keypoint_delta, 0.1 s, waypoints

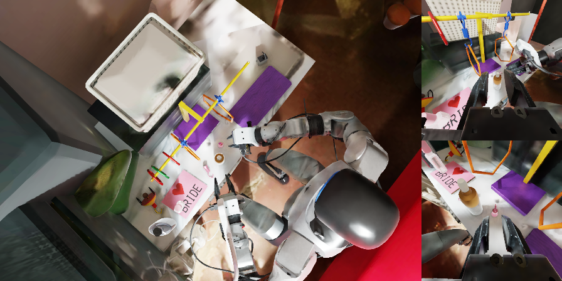R 68 1112 147, -76 64 -10, -13 0 99, 19. L 34 1002 23, -23 26 94, 97 -1 24, 24. Camera 1170, 0 99 14, 100 0 0

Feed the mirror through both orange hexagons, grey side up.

R505493501498497495497497504 L500500500505500501496501499
